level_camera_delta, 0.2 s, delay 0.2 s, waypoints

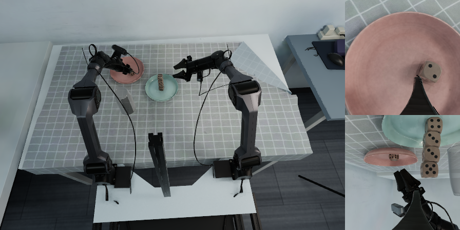R 2 797 649, -87 48 9, -10 0 -100, 49. L -270 859 730, 31 83 47, 85 -2 -53, 49. Camera 937, -2 89 46, 100 2 0

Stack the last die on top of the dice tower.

R500500500501501500501 L492502500506542498502
